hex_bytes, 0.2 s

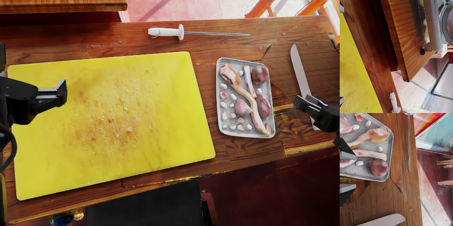R 551 560 230, -20 66 72, 98 8 20, 38. L -150 487 206, 18 58 79, 98 -2 -21, 107. Camera 705, 23 93 27, 97 -24 0

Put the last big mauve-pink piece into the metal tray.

8EE8A269B7F98027FEA6B800800800800800800000
